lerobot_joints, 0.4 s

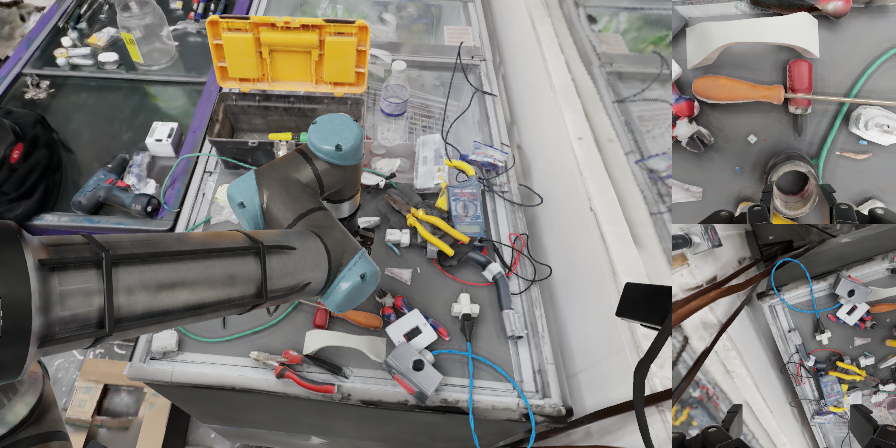R joints 77 -125 111 -104 -83 -12, 378 -223 427, 48 1 -88, -1 100 1, 88. L joints 60 -73 113 -130 -90 -45, 518 157 57, -1 1 -100, -26 97 1, 40. Camera 145 -6 768, 51 22 -83, 40 -92 0
{"right_j1.pos": 76.8, "right_j2.pos": -124.8, "right_j3.pos": 110.9, "right_j4.pos": -104.1, "right_j5.pos": -83.1, "right_j6.pos": -11.9, "right_grip.pos": 100, "left_j1.pos": 60.1, "left_j2.pos": -72.8, "left_j3.pos": 113.2, "left_j4.pos": -130.0, "left_j5.pos": -90.1, "left_j6.pos": -45.0, "left_grip.pos": 46}

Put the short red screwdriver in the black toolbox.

{"right_j1.pos": 76.8, "right_j2.pos": -124.8, "right_j3.pos": 110.9, "right_j4.pos": -104.1, "right_j5.pos": -83.1, "right_j6.pos": -11.9, "right_grip.pos": 100, "left_j1.pos": 60.1, "left_j2.pos": -73.1, "left_j3.pos": 112.8, "left_j4.pos": -129.4, "left_j5.pos": -90.1, "left_j6.pos": -45.0, "left_grip.pos": 46}
